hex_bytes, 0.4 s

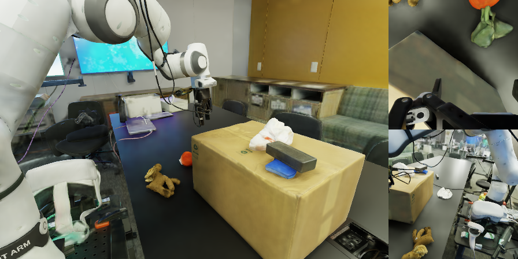R 41 286 864, 9 99 -6, 36 2 93, 89. Camera 560, -1 35 94, 100 4 0

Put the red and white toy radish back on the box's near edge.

9688BD9D97E87E66E7000
